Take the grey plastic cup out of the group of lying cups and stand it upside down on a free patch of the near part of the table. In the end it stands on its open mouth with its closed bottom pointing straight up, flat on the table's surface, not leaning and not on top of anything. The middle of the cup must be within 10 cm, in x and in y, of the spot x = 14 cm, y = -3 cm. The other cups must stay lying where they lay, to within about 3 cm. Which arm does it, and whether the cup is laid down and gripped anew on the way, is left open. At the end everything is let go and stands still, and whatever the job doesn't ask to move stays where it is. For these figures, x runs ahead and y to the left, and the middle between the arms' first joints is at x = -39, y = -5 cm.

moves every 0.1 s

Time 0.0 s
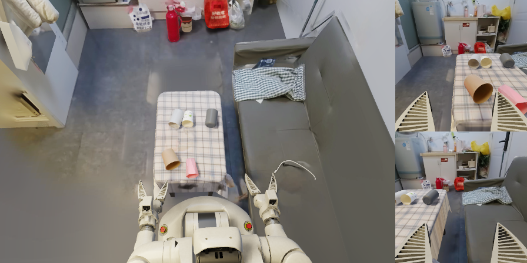C562 R579794349499536593600500501119e558743189 L450796342499539592600501500119e470743183

L501501508
L502502516499501501500
L507503530498501501500e470544522
L513502541498501502500e464559537
L526500551497503502500
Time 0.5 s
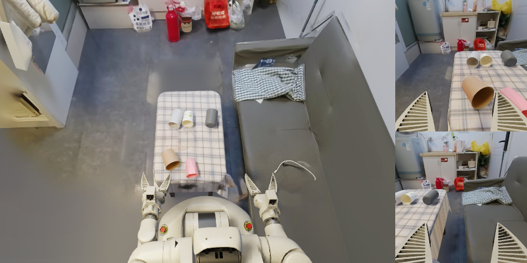C562 R579794349499536593600500501119e558743189 L454800355500543590600502499119e461759194

L531498557497503503500
L535495558499502503500
L538496556499501502500
L540498554498501502500
L541497553498501502500
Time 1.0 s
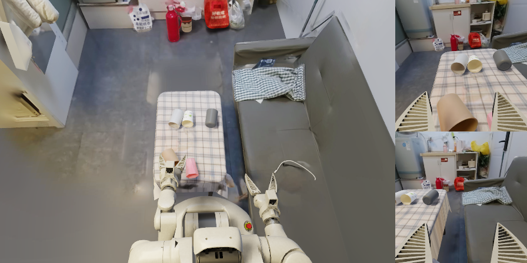C562 R579794349499536593600500501119e558743189 L473802382502549587600506495119e460786233

L542496551498501502500
L544497550498501502500
L545498549498501502500
L546499548498501502500
L547500547498502502500
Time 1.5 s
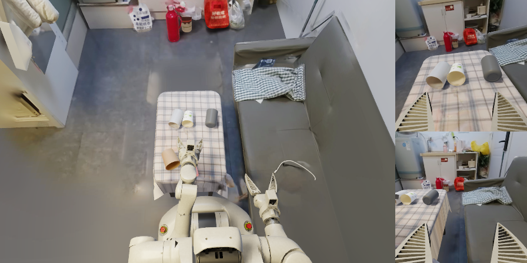C562 R579794349499536593600500501119e558743189 L496803406502554584599509492119e472788267

L549500546497502501500
L549500546497502501500
L550500547498502502500
L545503543498502502500
L541504538497502501500
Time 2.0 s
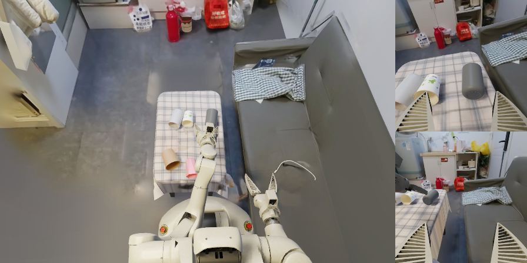C562 R579794349499536593600500501119e558743189 L518808428503560580599512488119e484779290

L528505532498502501500
L517505529499501502500
L510506519498501502500
L504503514
L502500508e492495511
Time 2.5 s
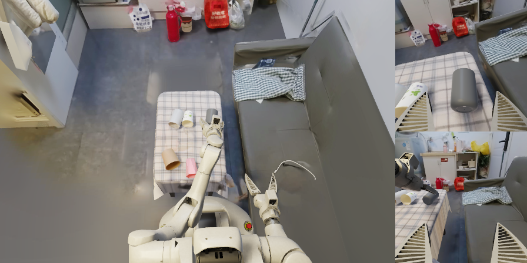C562 R579794349499536593600500501119e558743189 L525812438503563578598513486119e483771303

L502499503e493498506
L496498502
hold
hold
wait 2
L501507506
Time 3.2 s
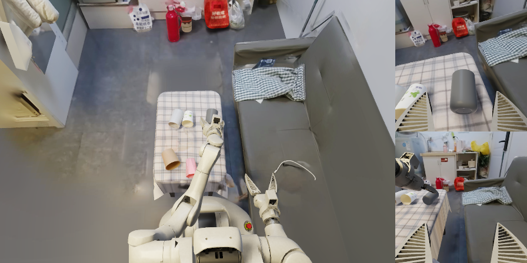C562 R579794349499536593600500501119e558743189 L525812438503562578598513486119e481771305

L503514512
L503524521
L503530527e486484526
L502528526e485480528
L492521527
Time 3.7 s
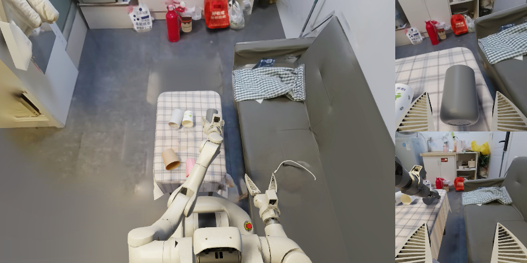C562 R579794349499536593600500501119e558743189 L526826448503563578598513486119e478764313

L497514521
L501509516
L503505510
L503502507e495487512
L503501504e493490510
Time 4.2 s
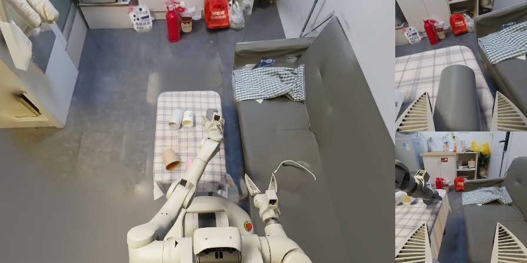C562 R579794349499536593600500501119e558743189 L527831453503563578598513485119e477757320

L493499506
L497498503500500500465
L500498501500500500465
L501498500500500500484
L501499500500500500494
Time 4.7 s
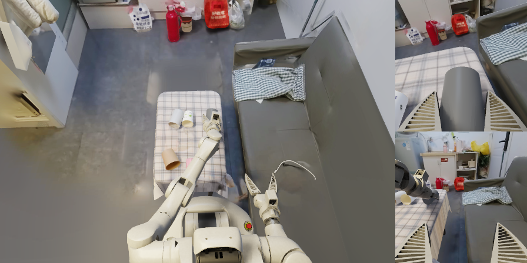C562 R579794349499536593600500501119e558743189 L525830455503562578598514486090e476755322

L501497500500501500494e493497504
L501496499500501500494e492497505
L493489503500499501504
L496484501
L499474497500500499490
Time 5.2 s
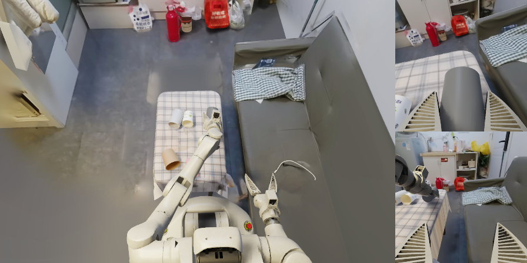C562 R579794349499536593600500501119e558743189 L526824455503562578598514485090e473755322

L498469494
L497476492
L497483492
L498493495e493501501
L499500498e495498503
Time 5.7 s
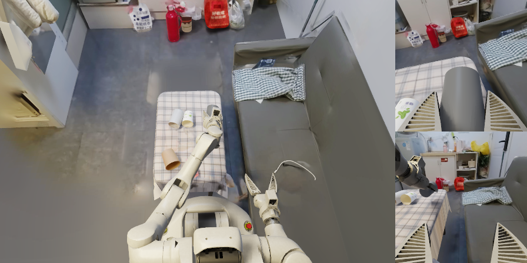C562 R579794349499536593600500501119e558743189 L525815451504563578598513485090e470758321

L496499502
L499499501
hold
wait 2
L501500500499504503490
L502500499498508506490
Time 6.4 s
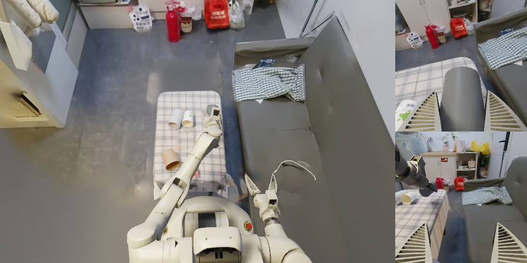C562 R579794349499536593600500501119e558743189 L525815452505563578597515482090e469756322

L498502495495513511490
L494504492492517515490
L489502489491520519490
L485501488491522522490
L482498486491523523490
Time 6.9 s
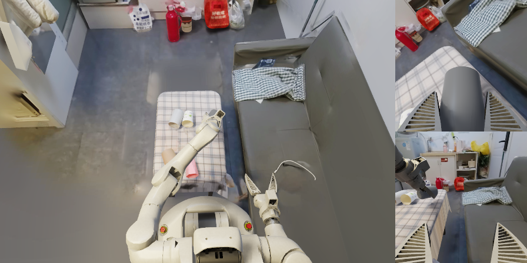C562 R579794349499536593600500501119e558743189 L526819444510577563575536445090e465740331

L480494487491522523490
L478491486492521523490
L478487485493521524490
L479486482493521524490e519444505
L483484481493521524490
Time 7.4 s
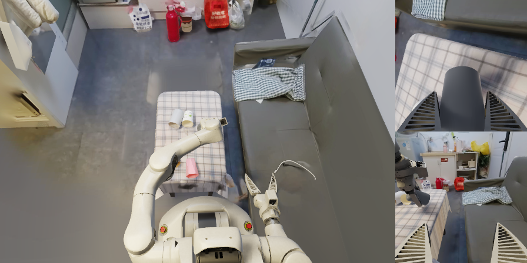C562 R579794349499536593600500501119e558743189 L517821430496590544527544414090e471715337

L488482481494521524490
L491484478494521524490
L492489477493522524490
L493492478493522524490
L494497478493523524490
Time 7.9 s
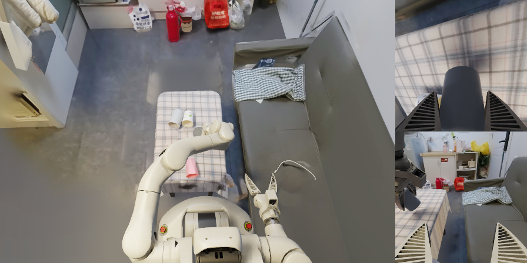C562 R579794349499536593600500501119e558743189 L509819416471589536476530408090e486702333

L496501479493523525490
L498506484494521522490
L501509488495519519490
L500510492496516515490
L501510494497513511490e509512495
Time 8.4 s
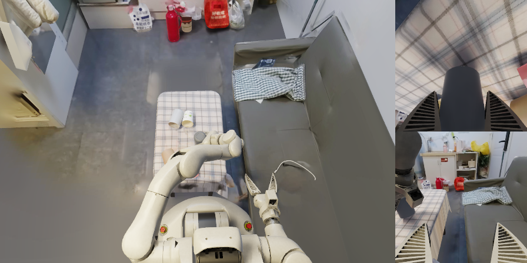C562 R579794349499536593600500501119e558743189 L507823410454579540440506420091e499705327

L500507496498509508490
L499508495498506506490
L500507497499503504490
L500507499
L501506500
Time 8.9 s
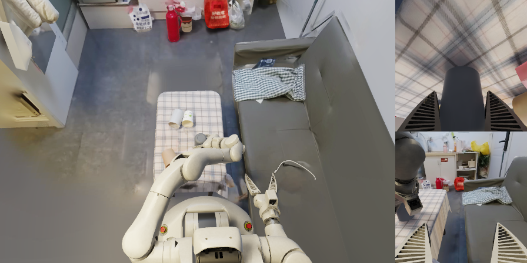C562 R579794349499536593600500501119e558743189 L507827408451577541435499424091e501709325

L500504500
Le496502503
Le496501503
L498501498
hold
